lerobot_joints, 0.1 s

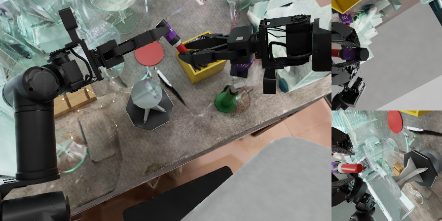R joints -42 -75 49 -121 80 -28 -3, 466 -119 263, 48 76 -43, -62 64 45, 47. L joints -47 16 -25 -67 71 63 -44, 519 -83 297, 4 -100 8, -53 5 85, 27. Camera 171 56 836, 28 -12 -95, -38 -92 0
{"right_j1.pos": -42.4, "right_j2.pos": -75.4, "right_j3.pos": 48.6, "right_j4.pos": -121.2, "right_j5.pos": 79.9, "right_j6.pos": -27.8, "right_j7.pos": -3.0, "right_grip.pos": 51, "left_j1.pos": -47.0, "left_j2.pos": 15.9, "left_j3.pos": -24.9, "left_j4.pos": -67.4, "left_j5.pos": 70.9, "left_j6.pos": 63.2, "left_j7.pos": -44.3, "left_grip.pos": 29}

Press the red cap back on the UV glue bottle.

{"right_j1.pos": -42.3, "right_j2.pos": -75.4, "right_j3.pos": 48.6, "right_j4.pos": -121.3, "right_j5.pos": 79.8, "right_j6.pos": -27.5, "right_j7.pos": -2.9, "right_grip.pos": 52, "left_j1.pos": -47.0, "left_j2.pos": 15.9, "left_j3.pos": -24.9, "left_j4.pos": -67.4, "left_j5.pos": 70.9, "left_j6.pos": 63.2, "left_j7.pos": -44.3, "left_grip.pos": 0}
